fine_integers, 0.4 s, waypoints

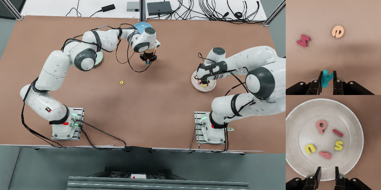R 296 -458 72, -4 -3 -100, -93 -36 4, 31. L 476 -58 43, 2 -1 -100, -10 -100 1, 22. Camera -290 -19 1198, 38 0 -93, 2 -100 1
29556,-45846,7240,25514,-17576,-228,3097,47614,-5765,4327,31305,-1524,258,2193

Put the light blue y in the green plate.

29446,-26628,7687,29674,-10453,-61,6975,49942,11086,7617,31373,-1593,-74,0
